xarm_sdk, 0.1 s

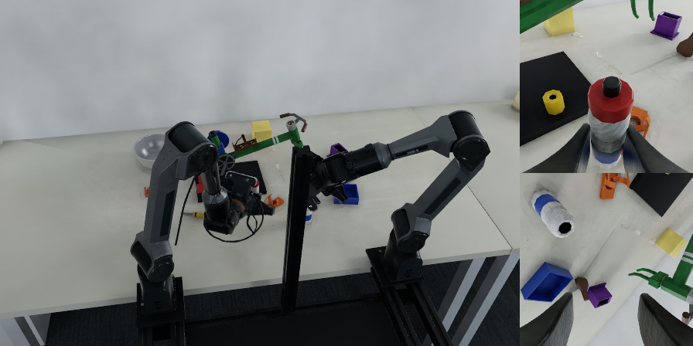R 190 -122 183, 69 -1 -72, 61 55 58, 46. L 248 31 84, 76 -48 -43, -53 -85 1, 23. Camera -688 184 1000, 74 -13 -66, -16 -99 2
right.set_servo_cartesian([189.6, -121.5, 182.6, 141.5, 22.5, 115.0])
right.set_gripper_position(394)
left.set_servo_cartesian([248.4, 30.7, 84.1, 178.8, -64.3, -30.9])
left.set_gripper_position(193)

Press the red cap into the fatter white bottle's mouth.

right.set_servo_cartesian([189.4, -104.0, 194.8, 142.8, 14.7, 111.2])
right.set_gripper_position(357)
left.set_servo_cartesian([238.6, 23.3, 114.4, 184.4, -67.6, -42.8])
left.set_gripper_position(0)
